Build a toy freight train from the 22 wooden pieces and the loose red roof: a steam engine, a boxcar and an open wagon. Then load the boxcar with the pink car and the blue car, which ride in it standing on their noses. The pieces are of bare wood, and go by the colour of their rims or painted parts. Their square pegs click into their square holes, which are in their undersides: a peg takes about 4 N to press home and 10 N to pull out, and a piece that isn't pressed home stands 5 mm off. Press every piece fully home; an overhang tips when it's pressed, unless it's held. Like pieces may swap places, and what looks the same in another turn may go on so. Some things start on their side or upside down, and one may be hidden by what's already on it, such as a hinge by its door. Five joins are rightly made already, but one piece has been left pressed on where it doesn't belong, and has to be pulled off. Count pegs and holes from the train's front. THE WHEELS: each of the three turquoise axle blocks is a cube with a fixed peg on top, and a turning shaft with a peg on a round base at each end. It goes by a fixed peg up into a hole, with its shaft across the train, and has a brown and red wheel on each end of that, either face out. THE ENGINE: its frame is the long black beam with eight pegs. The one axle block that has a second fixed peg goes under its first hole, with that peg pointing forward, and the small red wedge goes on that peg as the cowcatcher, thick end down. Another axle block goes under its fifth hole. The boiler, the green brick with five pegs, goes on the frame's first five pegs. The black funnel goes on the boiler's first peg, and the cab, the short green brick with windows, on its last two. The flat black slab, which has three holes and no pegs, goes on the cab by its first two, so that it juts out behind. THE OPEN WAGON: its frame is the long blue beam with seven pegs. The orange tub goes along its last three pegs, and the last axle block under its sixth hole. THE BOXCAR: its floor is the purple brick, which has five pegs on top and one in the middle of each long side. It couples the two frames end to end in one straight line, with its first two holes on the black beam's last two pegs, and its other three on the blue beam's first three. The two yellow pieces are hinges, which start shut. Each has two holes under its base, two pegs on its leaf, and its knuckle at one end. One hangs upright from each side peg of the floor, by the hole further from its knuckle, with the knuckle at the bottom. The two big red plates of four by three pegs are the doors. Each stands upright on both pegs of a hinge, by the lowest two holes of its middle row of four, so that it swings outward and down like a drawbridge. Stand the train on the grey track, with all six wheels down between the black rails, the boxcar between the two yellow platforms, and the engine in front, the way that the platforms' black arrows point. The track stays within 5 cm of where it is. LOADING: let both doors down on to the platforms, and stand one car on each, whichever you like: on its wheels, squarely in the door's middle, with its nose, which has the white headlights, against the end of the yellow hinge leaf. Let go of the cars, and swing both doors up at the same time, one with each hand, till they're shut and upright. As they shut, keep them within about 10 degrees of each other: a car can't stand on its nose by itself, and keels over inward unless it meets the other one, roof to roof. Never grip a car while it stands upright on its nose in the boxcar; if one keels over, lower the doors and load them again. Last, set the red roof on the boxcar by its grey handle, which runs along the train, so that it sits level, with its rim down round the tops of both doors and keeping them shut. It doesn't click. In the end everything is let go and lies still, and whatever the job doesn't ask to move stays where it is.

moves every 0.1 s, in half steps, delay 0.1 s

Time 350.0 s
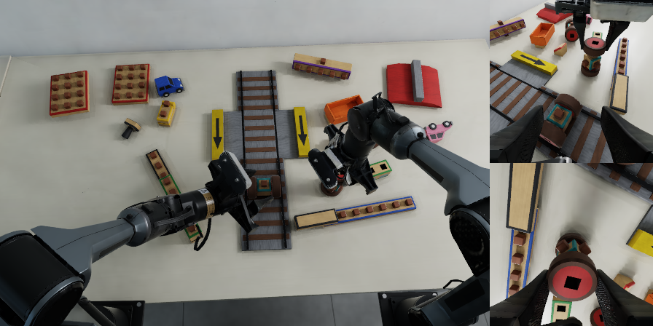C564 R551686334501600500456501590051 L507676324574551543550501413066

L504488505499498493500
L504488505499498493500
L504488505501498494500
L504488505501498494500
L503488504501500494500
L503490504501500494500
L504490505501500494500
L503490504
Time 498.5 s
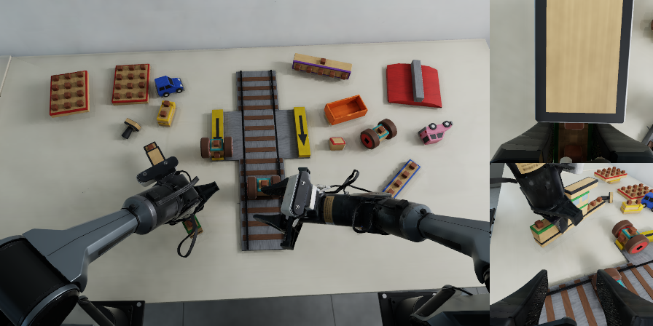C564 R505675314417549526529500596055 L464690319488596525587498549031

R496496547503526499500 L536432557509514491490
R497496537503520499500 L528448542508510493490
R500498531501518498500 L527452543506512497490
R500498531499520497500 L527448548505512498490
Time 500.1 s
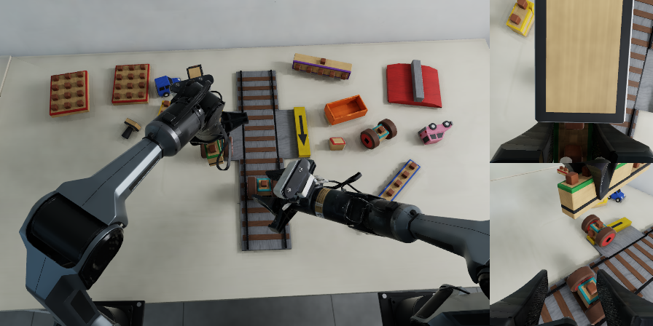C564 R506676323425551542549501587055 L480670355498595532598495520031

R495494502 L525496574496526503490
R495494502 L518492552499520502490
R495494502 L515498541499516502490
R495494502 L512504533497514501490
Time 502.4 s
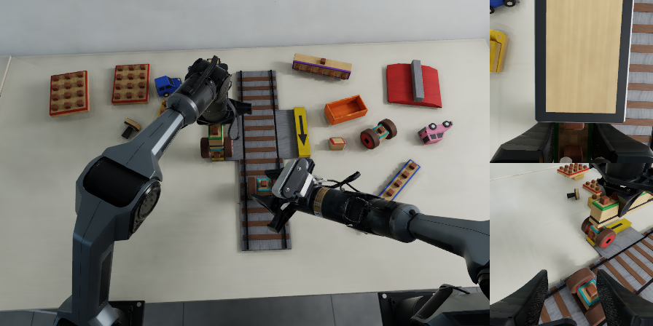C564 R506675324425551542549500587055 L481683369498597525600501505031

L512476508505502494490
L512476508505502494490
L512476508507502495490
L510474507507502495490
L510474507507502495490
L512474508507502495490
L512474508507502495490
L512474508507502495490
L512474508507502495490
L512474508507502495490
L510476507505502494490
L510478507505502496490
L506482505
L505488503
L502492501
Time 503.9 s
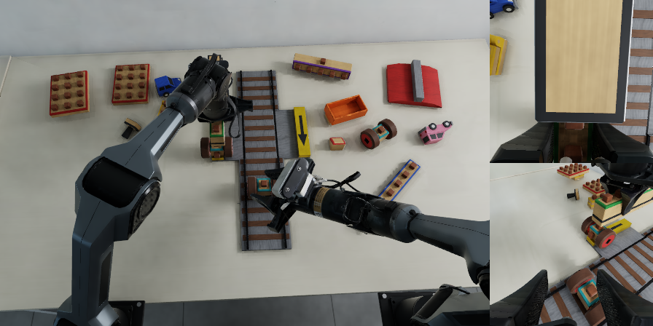C564 R506675324425551542549500587055 L482681370499596526600500504031

L503492499
L503492499
L502492501
L502492501
L503492499
L503492499
L503492499
L503492499
L502492501
L503492499
L503494499
L501494498
L501494498
L501494498
L501494498
L501494498
L501496498
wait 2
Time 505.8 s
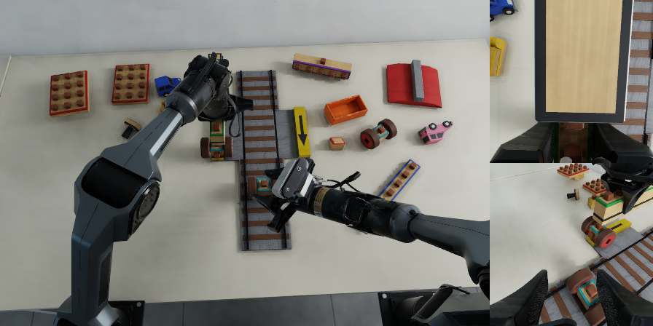C564 R506675324425551542549500587055 L482680370500596527600499504031

hold
L497508501
L496512500
L495518502
L494522503499500502490
L493520505
L493520505
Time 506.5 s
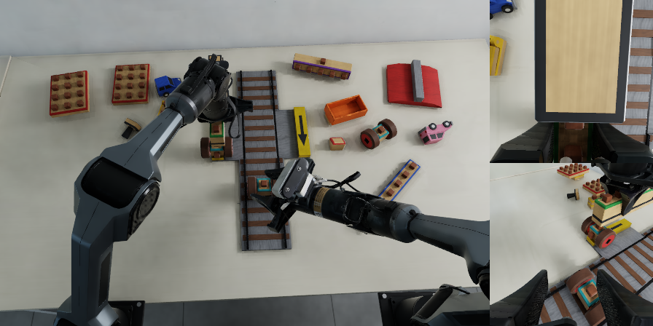C564 R506675324425551542549500587055 L482681370500596527600499504031

L491522504
L491520504
L491520504
L494518503
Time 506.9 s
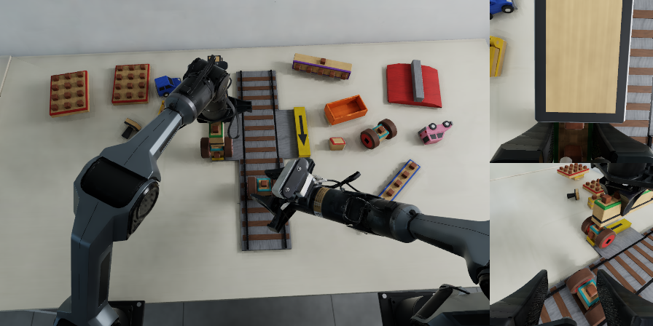C564 R506675324425551542549500587055 L481682370500596527600499504031

L494518503
L496516503
L496516503
L496516503
L496516503
L496516503
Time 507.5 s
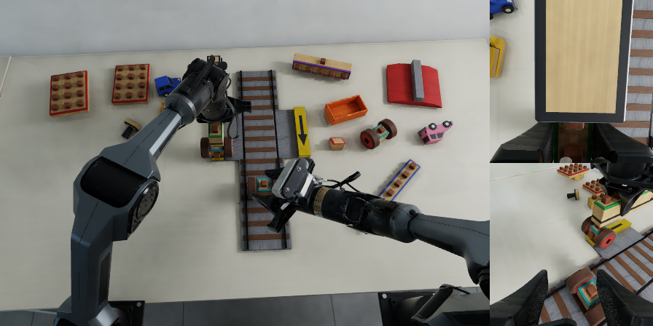C564 R506675324425551542549500587055 L481683370500596527600499504031

L496514503
L497508501
L497504501
hold
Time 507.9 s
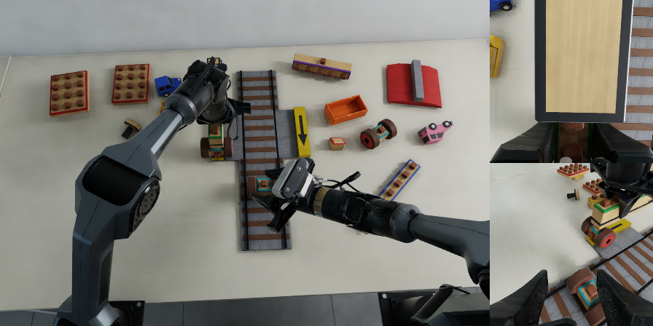C564 R506675324425551542549500587055 L481685370499596526600500504031

hold
hold
L498498499499498502490
L496498500
L496496500
L496496500
L498496499
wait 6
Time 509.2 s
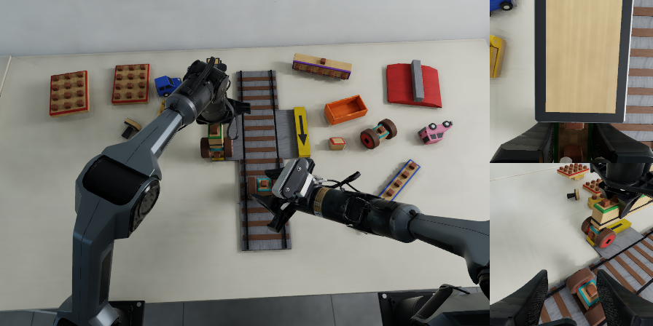C564 R506675324425551542549500587055 L481685370499597526600500504031

hold
hold
hold
hold
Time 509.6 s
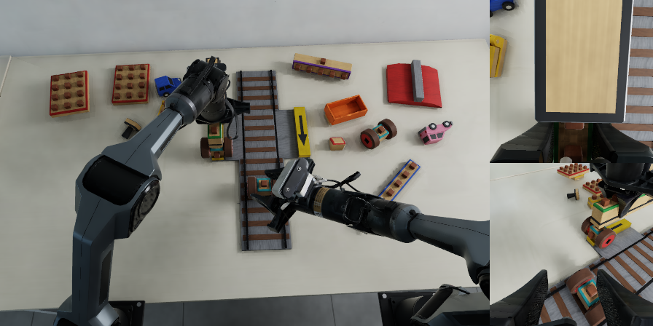C564 R506675324425551542549500587055 L480685370499597526600500505031

hold
L502502501
L502506501499500497490
L502506501
L502506501
L502508501
L502510501
L502510501
L500512500
L500512500
L500512500
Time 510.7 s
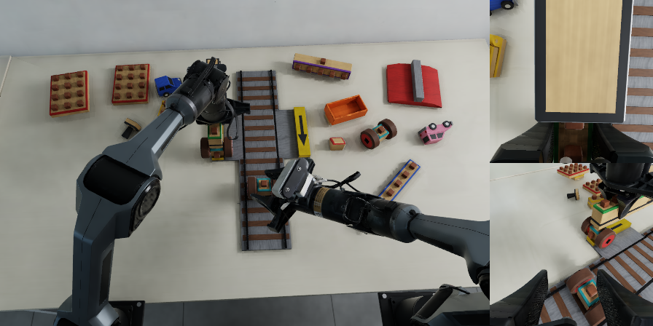C564 R506675324425551542549500587055 L480686370499597526600500504031

L500510500
L499508502
L499508502
L500508500
L500506500
L500506500
L500506500
L500506500
L500506500
L500506500
L500506500
L500506500
L499506502
hold
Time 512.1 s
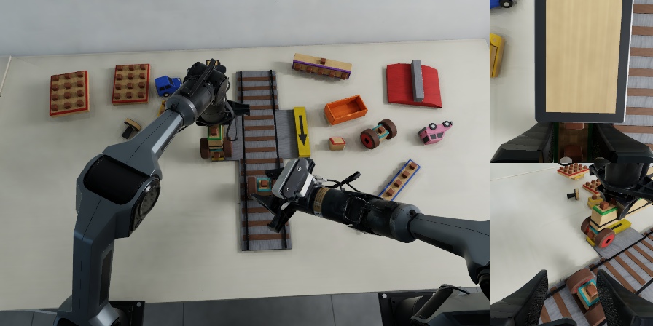C564 R506675324425551542549500587055 L480686370499597526600500505031

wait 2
L502516496496500503490
L502528492494500503490
L498554483488500505490
L493576474482500509490
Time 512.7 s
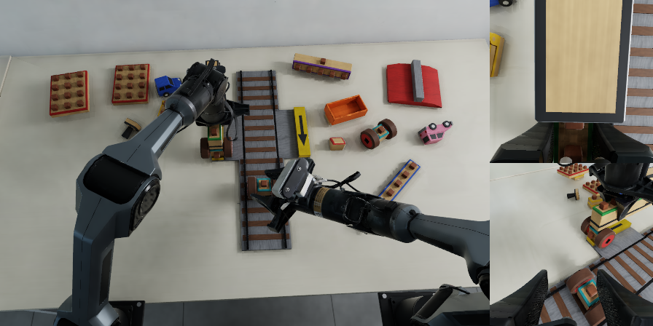C564 R506675324425551542549500587055 L480687370499597525600500505031

L493576474482500509490
L491568473484500510490
L491568473485500508490
L491568473485500508490
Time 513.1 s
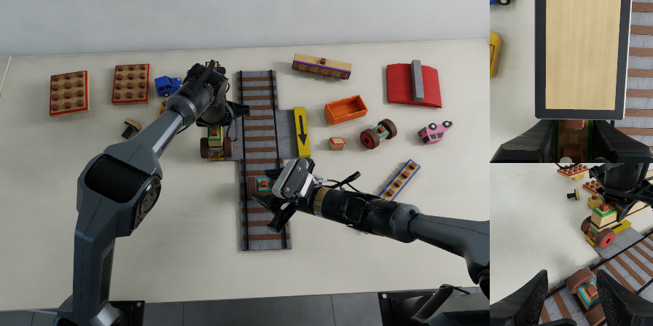C564 R506675324425551542549500587055 L480688371499597525600500505031

L491568473484500510490
L496538482490500506490
L500510491496500503490
L503498495499500502490
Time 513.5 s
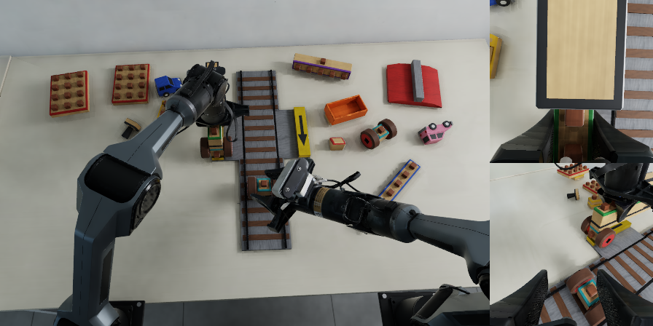C564 R506675324425551542549500587055 L480688371499597526600499505031

L504486497500500500490
L505484496
L505484496
L505484496
L504484497
L505484498
L506486497
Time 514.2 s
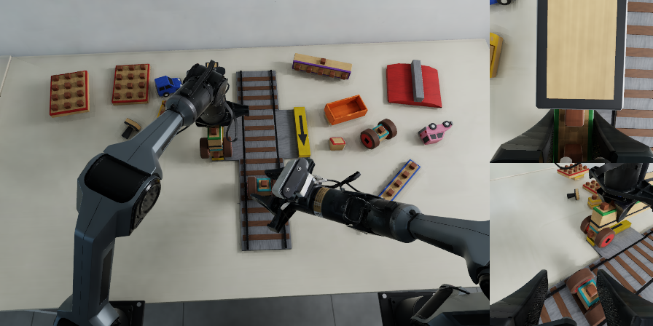C564 R506675324425551542549500587055 L480688370499597525600500505031

L506486497
L505486498
L505486498
L506486497
L506486497
L506486497
L505486498
L505486498
L505486498
L505486498
L504488500
L505488498
L505488498
L505488498
L505488498
L505488498
L505488498
L505488498
L504488500
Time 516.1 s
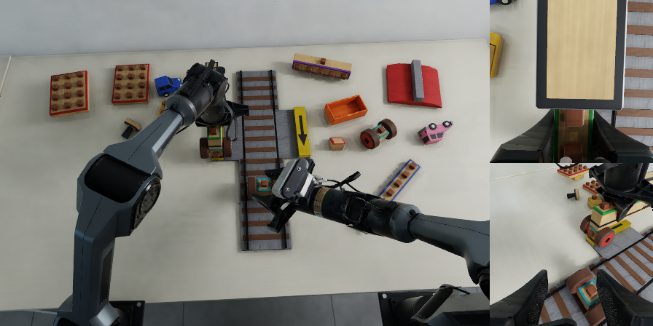C564 R506675324425551542549500587055 L480687370499597525600500505031

L504490500
L503494499
L503496499
hold
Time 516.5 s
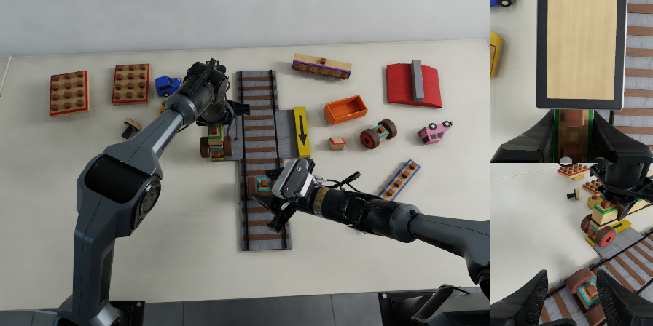C564 R506675324425551542549500587055 L480687370499597525600500505031

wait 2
R512504529498510495500 L502486501502502501490
R525508556498520490500 L501474503504502502490
R532510568497526487500 L500466504
R543518578494532486500 L499454506506504501490
R549522579491534482500 L497444505506504501490
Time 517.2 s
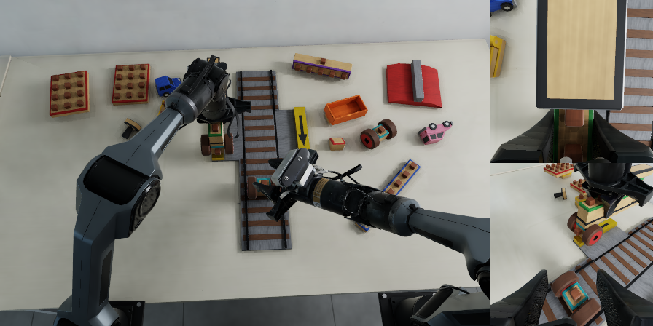C564 R509675333432554550558497582055 L481682371500596526600499505031

R546522569492530485500 L497448505
R551522567489530486500 L495466504
R557524568488532485500 L496486503
R551522558489530487500 L495498502
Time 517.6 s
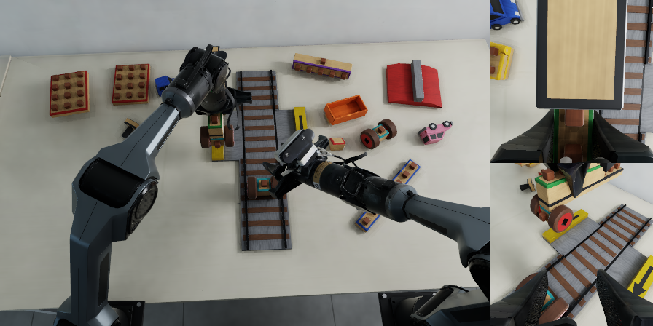C564 R517676345448561559571494570055 L481676371500596528600499504031

R556524553485532485500 L495502502
R564524555483534485500 L496500503
R555522546484528487500 L496500503
R560522545484530487500 L496500503
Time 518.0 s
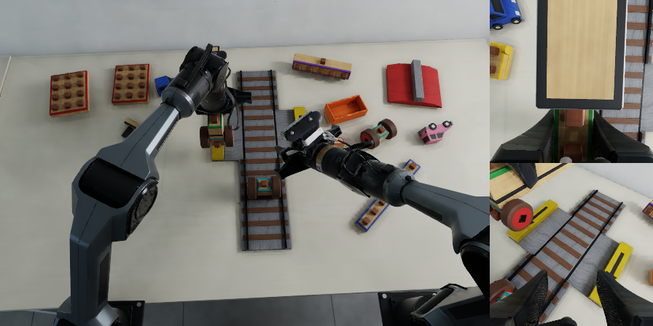C564 R525678354462568562581492558055 L481676371500596528600499504031

R567524546480534487500 L496502503
R577524547474540489500 L495502504
R582526542472542490500 L496500503
R579526530469540491500 L496500503
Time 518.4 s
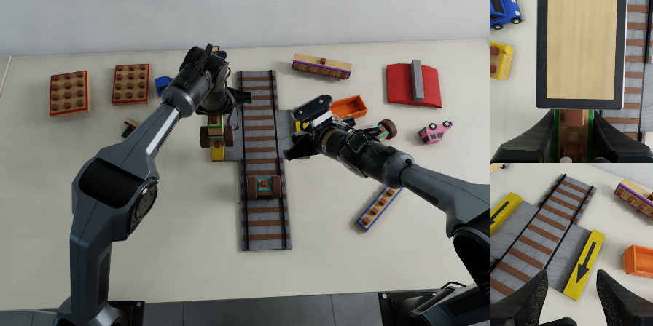C564 R534679361477576561590493543055 L481676371500596528600499504031

R577526522467538490500 L496502503
R572524513463536492500 L495502504
R571524507463536494500 L495500504
R564522497461534498500 L496500503
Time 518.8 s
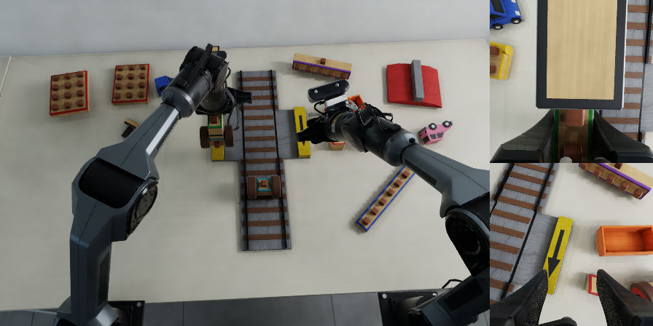C564 R547681365493587548597496522055 L481675371500596528600499504031

R560520493460532499500 L496502503
R541518490470520501500 L496502503
R534520486470518502500 L496502503
R530524486470516502500 L496502503
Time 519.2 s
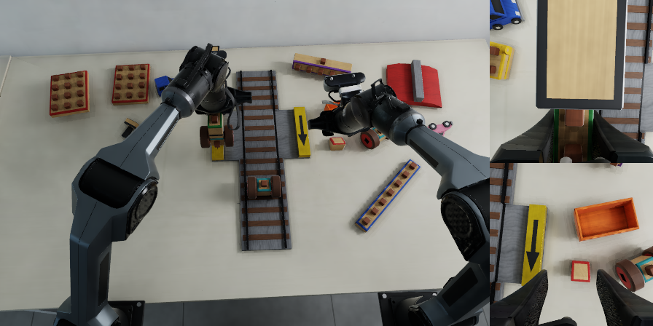C564 R553682364497593536599499512055 L481675371500596528600499504031

R526522489474514502500 L496502503
R518526491482510500500 L496502503
R512528495491506500500 L496502503
R508530497494504499500 L496502503
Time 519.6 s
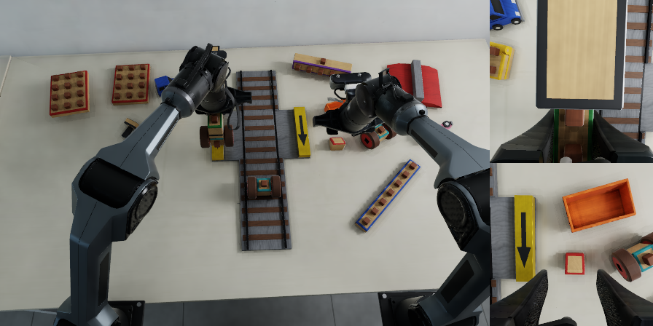C564 R555684363498596527600500506055 L481675371500596528600499503031

R507530499 L496502503
R508532502
R508532502
R507526499
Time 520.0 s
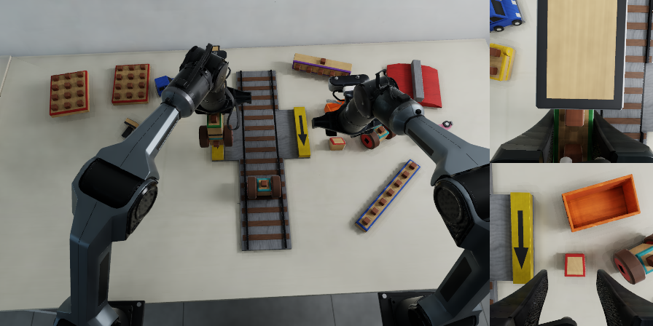C564 R555686363498596526600500506055 L481675371500596529600500503031

R508522497
R508518497
R508518497
R508518497
R508518497
R508516497
R509516496
R508516497
R508516497
R508516497
R508516497
R508516497
R508514497
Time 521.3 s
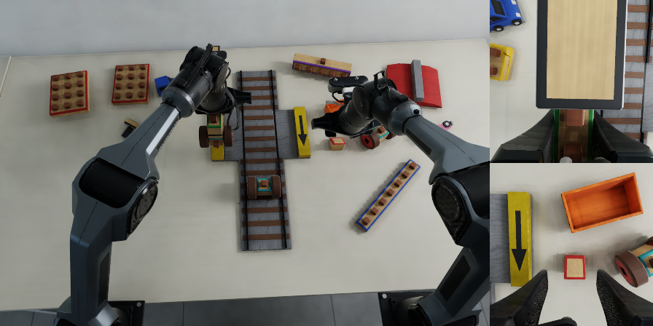C564 R555688363498597526600500506055 L481676371499596528600500503031

R505510498
R503504499
hold
hold
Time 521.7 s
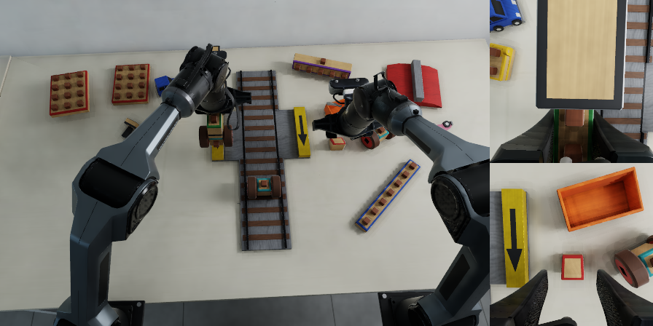C564 R556689363499597525600500505055 L481676371499596528600500503031

R500520500
R500534500
R502542501
R502530501
R502522501
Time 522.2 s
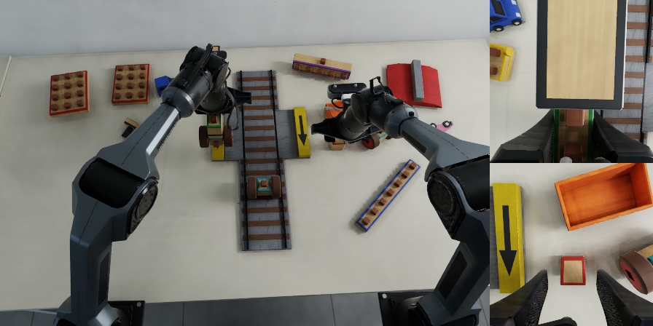C564 R556695363498597525600500505055 L481676371499596528600500503031

R501518503
R501520503
R503520504
R503520504
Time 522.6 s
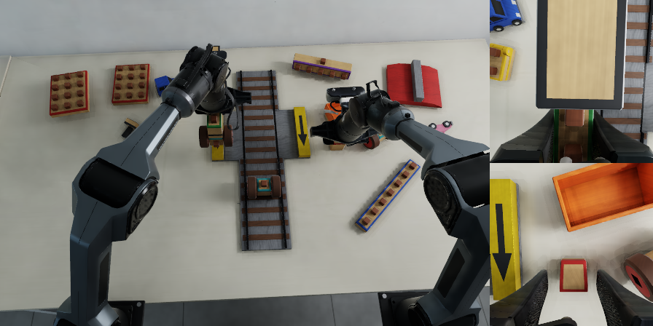C564 R556698364498597525600501505055 L481675371500596528600500503031

R503520504
R503518504
R504512502
R504506500
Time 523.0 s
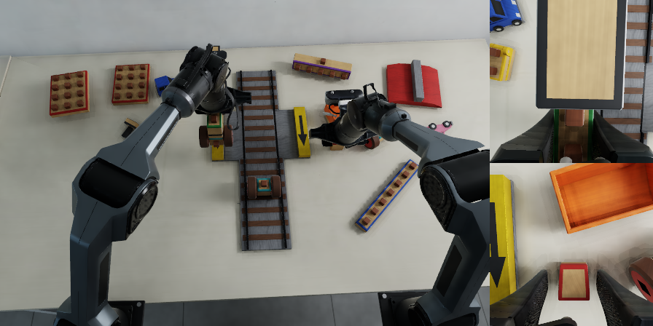C564 R556700364498597525600501504055 L481675371500596528600500503031

R503502499
hold
R502500501501500498460
R502500501501500498460
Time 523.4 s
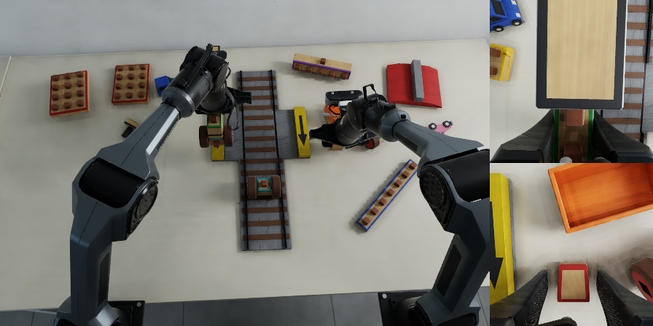C564 R556700364498597525600501504036 L481675371500596528600500503031

R502500501500500500460
R500500500500500500470
R500500500500498500471
R500500500500500500471
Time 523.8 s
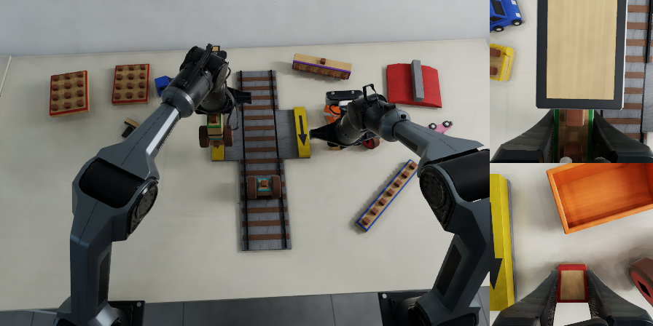C564 R556700364498597525600501504030 L481675371500596528600500503031

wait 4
R497470501503498499490 L499486493503492495490
R494440499504496500490 L498472483504482488490
R491414500506494501490 L496462478504474484490
R490424502506494501490 L499464484505480487490
R479426510519486503490 L499456477506474480490
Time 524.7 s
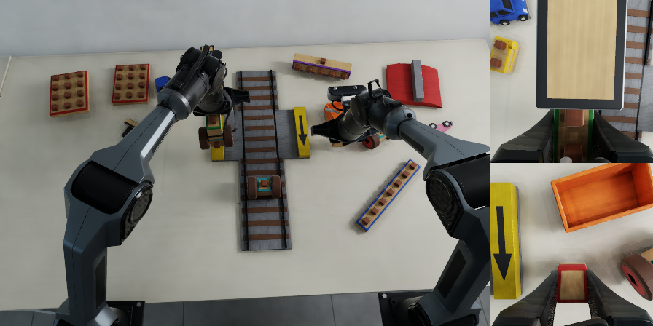C564 R556692364498596527600501505030 L480672369501595531599496512031

R470426514530480502490 L495450466506468476490
R463422515539474502490 L493444456507460470490
R456420516544470502490 L493440453506458467490
R455422513545468501490 L491444452506458467490
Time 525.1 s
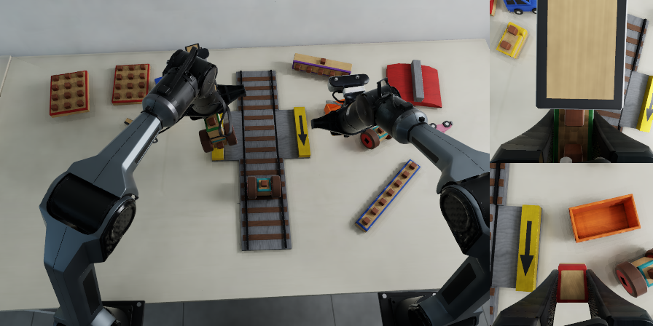C564 R551681366492589545599501517030 L479663362507593535593481531031

R455424508545468501490 L491448452506458467490
R452424502545468501490 L489452452503458468490
R451424499545466501490 L489454452504458466490
R448426496545466501490 L488458449502460465490
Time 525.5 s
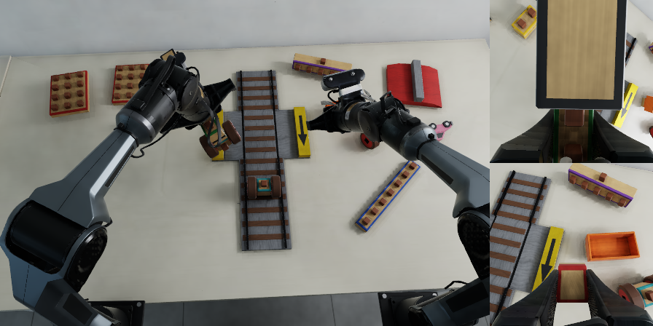C564 R545671367482577562595496532030 L476655354513591540580466550031

R448426491545466501490 L489460447502460465490
R446428483545466501490 L487464446502460465490
R444430478545466501490 L487468446500460464490
R444430473545466501490 L488472449500462464490
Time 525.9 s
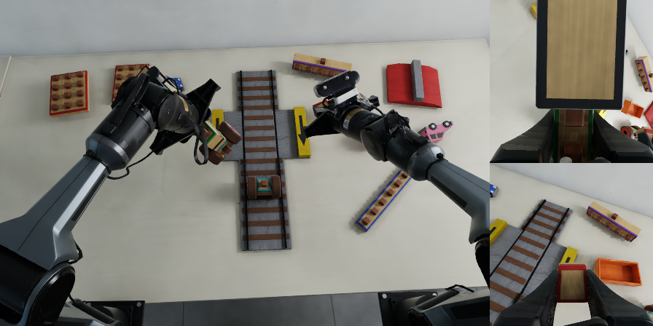C564 R537662364470562573588488546030 L474650344519587545560454565031

R444432469545466501490 L489476452500464466490
R442434463545466501490 L495484470500476478490
R442436456544466502490 L499490488500488487490
R442440450544464502490 L501494498501496494490
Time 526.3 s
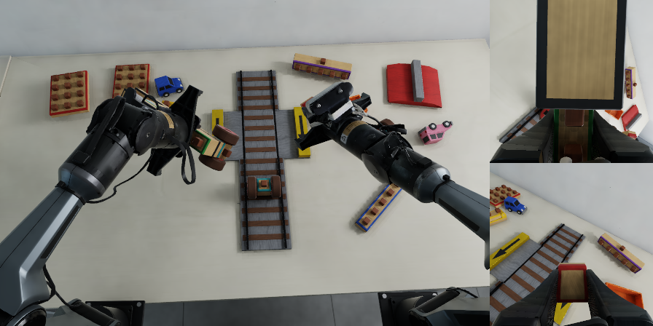C564 R529654358456545578579477557030 L472648340522585547547448572031

R443444444543466504490 L503496499
R443448437543464504490 L503496499
R444450430543464504490 L503496499
R446454425540464505490
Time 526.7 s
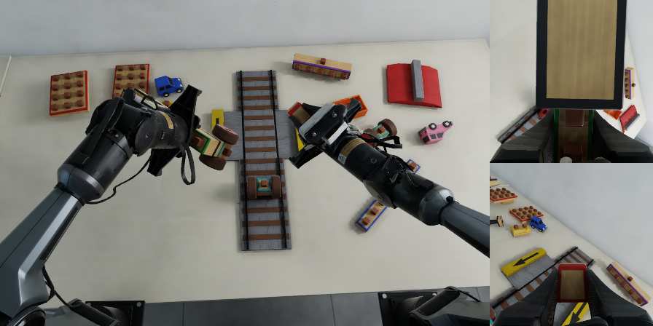C564 R521649348441528576568466565030 L472648340522585547546448572031

R447456419540462505490
R461466440529472504490
R465470437529474506490
R463474427529472506490
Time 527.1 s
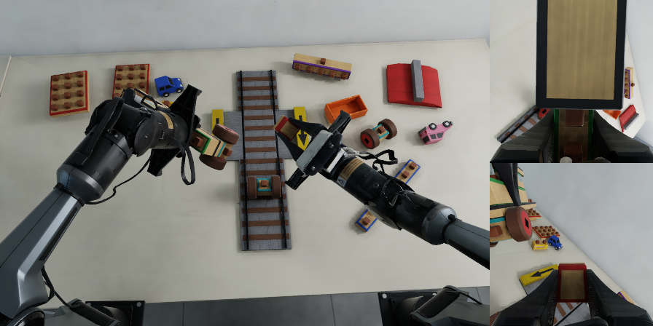C564 R516646340431518570559458569030 L473647339523585548546447572031

R470478435526476507490
R469482430526474507490
R466488422525470508490
R468490427523472507490
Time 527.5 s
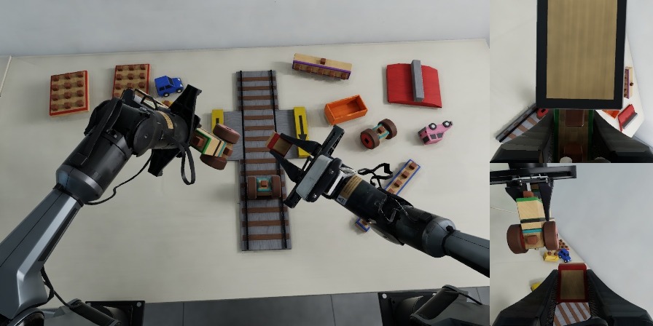C564 R512645329421507561551451571031 L473647339523585548545447572031

R458496456515480506490
R450502483510488503490
R451506499506494501490
R456498507505496503490
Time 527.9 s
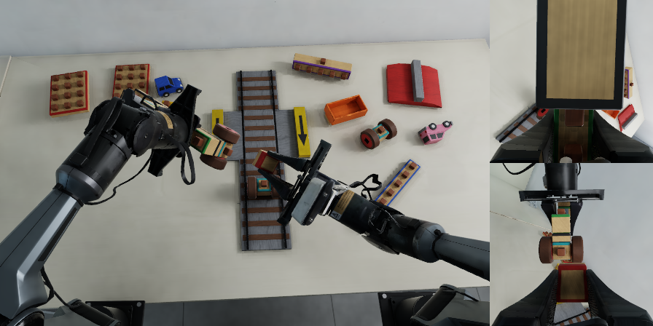C564 R505647323416504554544448573031 L473647339523585548545447572031

R465494507504498505490
R470492505504498505490
R475490505
R477490506
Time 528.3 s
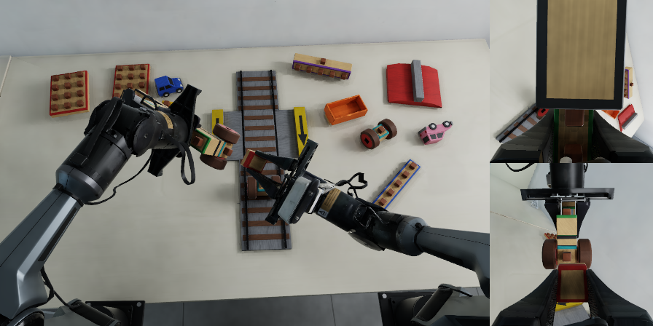C564 R501648325415503553544448573031 L473647339523585548545447572031

R477490506
R477490506
R475490505
R480490503
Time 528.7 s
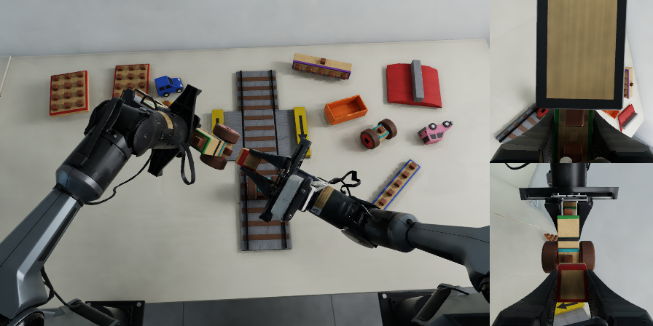C564 R498649326415503553544447573031 L473647339523585548545447572031

R486490502
R491488500
R492488498
R492488498
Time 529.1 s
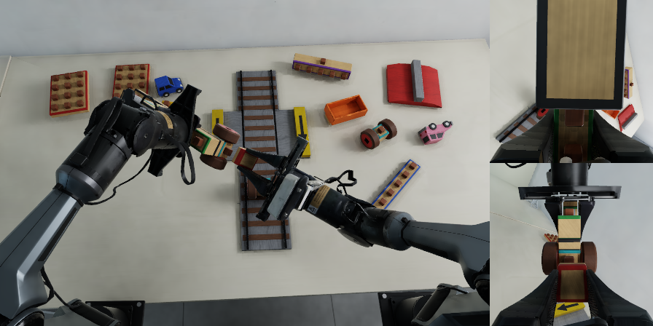C564 R497649326415503553544447573031 L473647339523585548545447572031

R492488498
R494488499
R494488499
R492488498
R492488498
R492488498
R494488499
R494488499
R494488499
R492488498
R492488498
R494490499
R494490499
R494490499
R494492499
R494492499
R496492500
R496492500
R496492500
R496492500
R496492500
R496494500
R496494500
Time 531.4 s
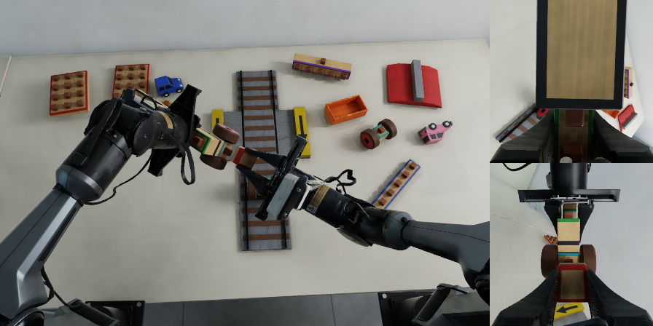C564 R496647326415501553544447572031 L473647339523585548545447572031

R496494498
R496496498
R496496498
R497496501
R497496501
R497496501
R496496498
R496496498
R498496499
R497496501
R497496501
R493496501
R486496502503498504490
R488498501
R488498501
R491498500
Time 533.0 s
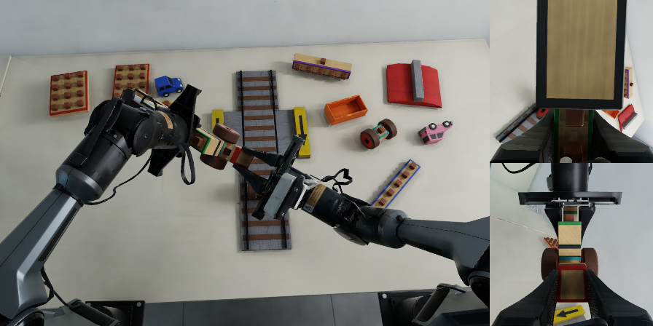C564 R495648326415500552544447572031 L473647339523585548545447572031

R491498500
R493498501
R496498500
R496498500
